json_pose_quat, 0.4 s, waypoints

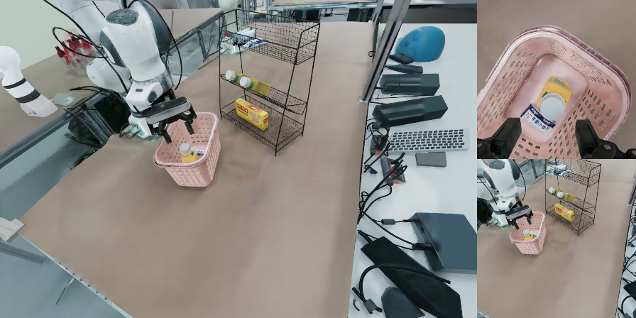R 389 -179 203, 0 1 -100, -62 -78 -1, 63. Camera 845 -544 655, -36 56 -75, 90 42 -12
{"arm": {"position": [0.389, -0.179, 0.203], "rotation": [0.005, -0.944, 0.331, 0.002], "gripper": 0.063}}

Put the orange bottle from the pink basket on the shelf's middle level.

{"arm": {"position": [0.392, -0.184, 0.162], "rotation": [0.001, -0.872, 0.490, 0.002]}}
